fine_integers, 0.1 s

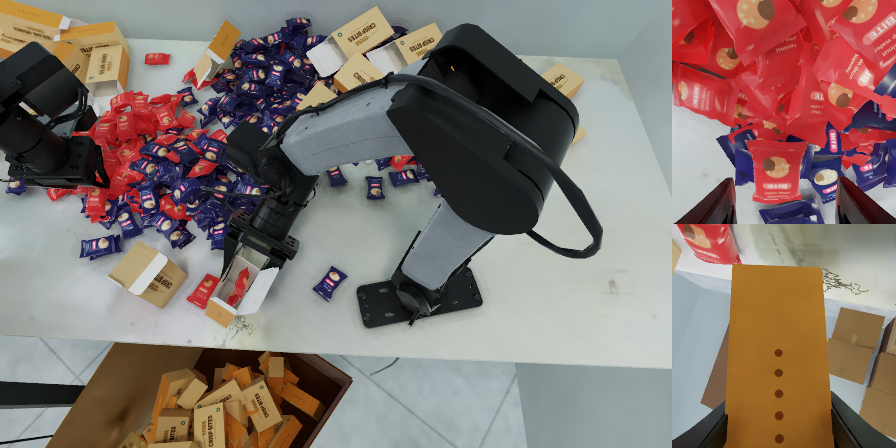R 54 -127 88, -61 62 -49, -53 -78 -33, 40. L 269 107 89, 14 1 -99, -15 -99 -4, 50. Camera -122 -235 599, 43 -8 -90, -18 -98 0
5435,-12667,8834,-22665,4689,11201,4039,26869,10744,8885,-31003,2357,-2096,4971

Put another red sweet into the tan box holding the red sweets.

5456,-12655,8805,-22664,4706,11203,3838,27048,11148,7062,-30875,2628,-1932,5012
